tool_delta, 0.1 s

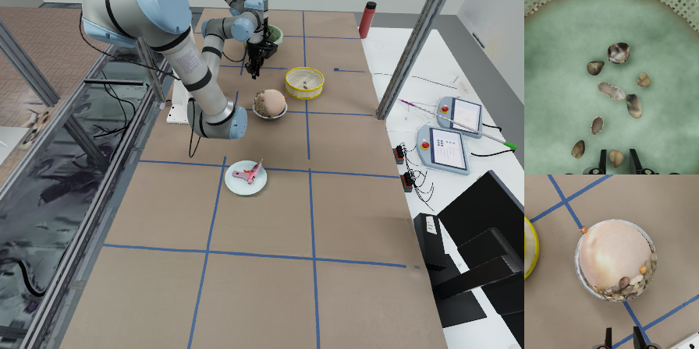R -32 784 1151, 0 100 0, -56 0 -83, 27. L 0 976 1802, 0 100 0, -95 0 33, 28. Camera 995, 0 82 58, 100 0 0

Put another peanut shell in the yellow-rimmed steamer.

R500500500500500500501 L501499502500500500500
